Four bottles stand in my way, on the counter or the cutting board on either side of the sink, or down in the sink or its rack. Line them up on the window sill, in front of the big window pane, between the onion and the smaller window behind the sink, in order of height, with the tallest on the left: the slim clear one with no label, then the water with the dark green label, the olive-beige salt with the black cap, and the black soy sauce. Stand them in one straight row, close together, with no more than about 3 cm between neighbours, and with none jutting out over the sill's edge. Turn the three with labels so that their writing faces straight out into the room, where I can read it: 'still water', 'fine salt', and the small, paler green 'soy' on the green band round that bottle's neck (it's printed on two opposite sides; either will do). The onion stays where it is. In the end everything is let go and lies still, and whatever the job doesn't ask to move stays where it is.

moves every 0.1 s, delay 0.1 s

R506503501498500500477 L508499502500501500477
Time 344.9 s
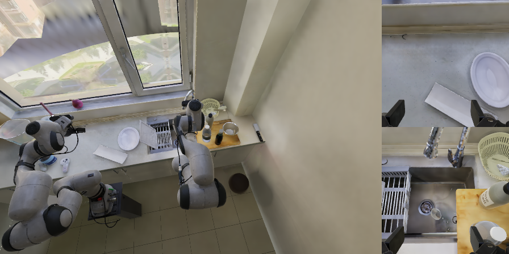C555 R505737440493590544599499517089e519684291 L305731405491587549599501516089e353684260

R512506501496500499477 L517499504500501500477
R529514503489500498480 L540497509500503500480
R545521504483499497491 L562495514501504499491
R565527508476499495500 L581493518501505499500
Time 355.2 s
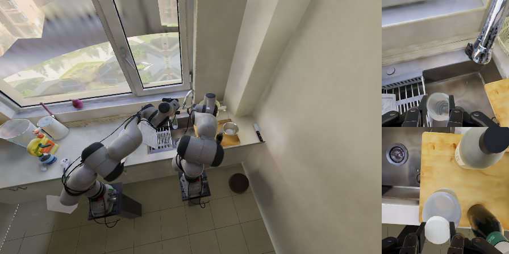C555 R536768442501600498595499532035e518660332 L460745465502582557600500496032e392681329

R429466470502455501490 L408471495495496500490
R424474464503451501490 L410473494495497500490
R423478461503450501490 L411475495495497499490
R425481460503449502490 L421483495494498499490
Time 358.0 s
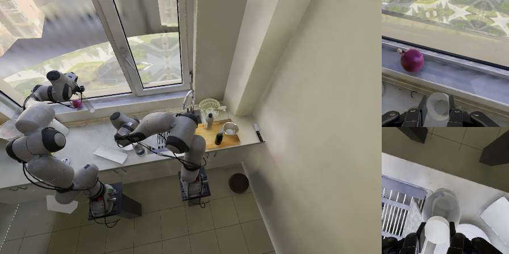C555 R394770403502600502413503451035e496658358 L277718491474584547589502546032e322662344

R481493495498493504490 L477507568500503497490
R485493494498496504490 L481506560500503498490
R488494493497498504490 L483504553
R490493493497499504490 L486504544
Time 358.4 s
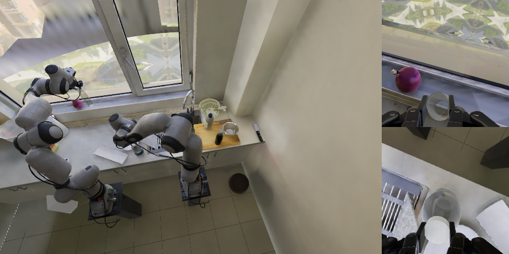C555 R390775404503600502417503444035e490659359 L268720508476585547589500545032e308672359

R492492493497500504490 L488504538
R493491492498500503490 L491507532
R494493492498500503490 L493511527
R494493491498500503490 L496515520500503501490
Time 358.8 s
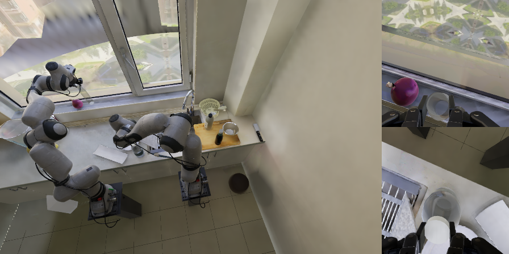C555 R390776404502600502418503443035e489659360 L264721517477585547589498546032e304682369

R494492491498500503490 L499517514499503501490
R494492491498501503490 L501517510499503501490
R494492491497501503490 L502515508500504502490
R494492491497501503490 L502511508500504502490
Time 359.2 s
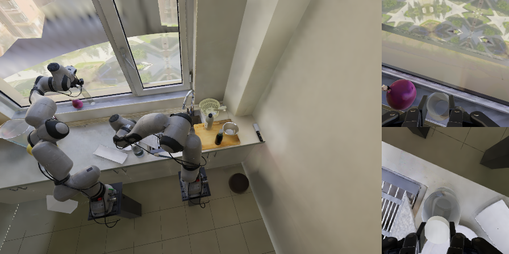C555 R389776404502600502418503444035e489659360 L262727519478586546589498546032e303685372

R495493492498500503490 L503509507501504503490
R497492494 L503506507501504503490
R499492496 L504505507501504503490
R501492498 L504504507501504503490
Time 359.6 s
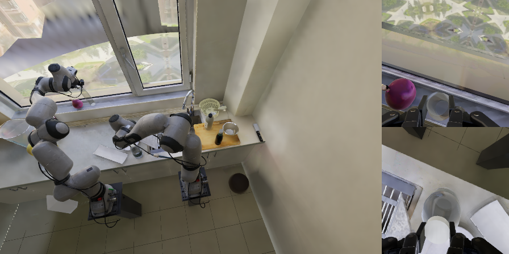C555 R388776402500600500417500444035e489659359 L262728519478586546589498546032e303685372

R501492500 L504503507501504503490
R502492501 L504503507501504503490
R502493500 L504503507501504503490
R503495500 L504503506501503502490
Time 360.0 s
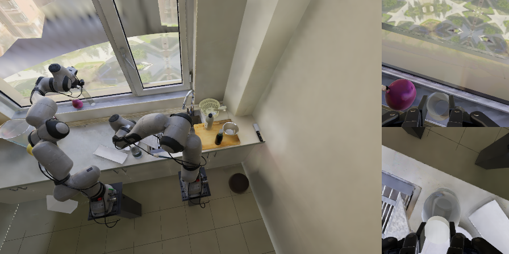C555 R387775402499600500418499443035e489659359 L262728520477586547589499545032e303686373

R503498500 L503503504
R504500500 L501502502
R504502500
R503501501
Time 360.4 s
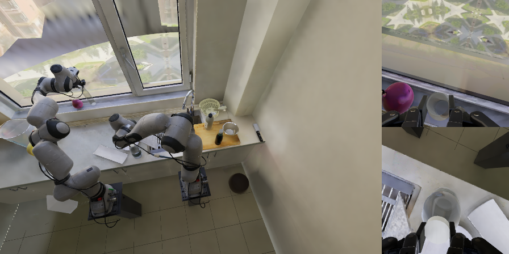C555 R388774402498600500418499443035e490658359 L263729521477585547590500543032e303686373

R502501501
hold
hold
hold
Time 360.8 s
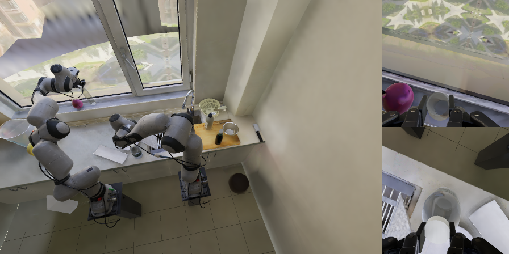C555 R388774402499600500417499444035e490658359 L263729521477585547590500543032e303686373

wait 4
R499503501 L500502498
R499507501 L500504499
R499508501 L500505499
R499510500 L501505499
R498509500 L501504499
R497508501 L500503499
R496507502
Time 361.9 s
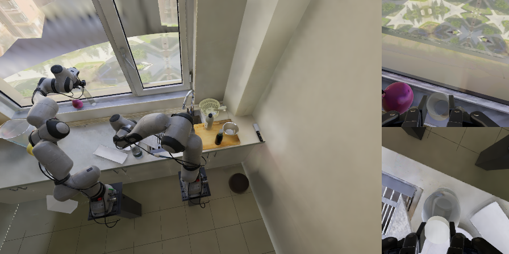C555 R389775402500600500418500443035e490658359 L263730521478585547590500543032e303686373

R496507502
R496507502500500500531 L500501499500500500534
R496507502500500500531 L501501499500500500534
R496505502500500501531 L501500499500500500534
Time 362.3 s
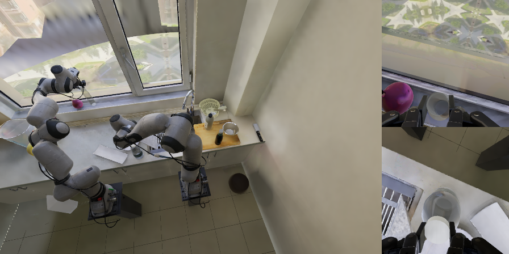C555 R389776402500600500418500443044e490659359 L263730521478585548590500543041e303686373

R497503501500500500522 L501501498500500500525
R499498500500500500512 L502496495500500500516
R500492499 L503491492499499500506
R501479500 L507480485
